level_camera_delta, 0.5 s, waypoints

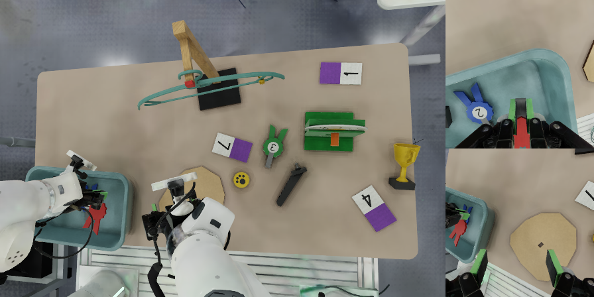R -239 631 -88, -51 80 31, 86 46 23, 80. L -508 756 -87, 6 100 -3, 94 -7 -32, 14. Camera 860, -19 98 6, 98 19 0

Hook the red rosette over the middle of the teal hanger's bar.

R331404486552468521499 L524430515473544454486
